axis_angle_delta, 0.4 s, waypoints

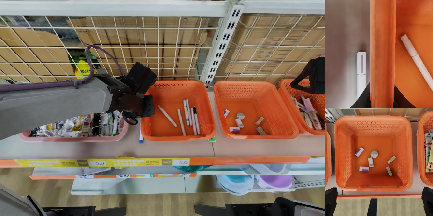R 274 -356 301, 46 -2 -89, -1 -100 1, 90. L 342 58 69, 36 -18 -92, 4 -98 21, 13. Camera 53 4 553, 53 -2 -85, -1 -100 1

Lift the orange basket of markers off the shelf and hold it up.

left position: -0.3 -0.1 5.3; rotation: -0.80 -0.59 -0.06 0.7; gripper: 0.0
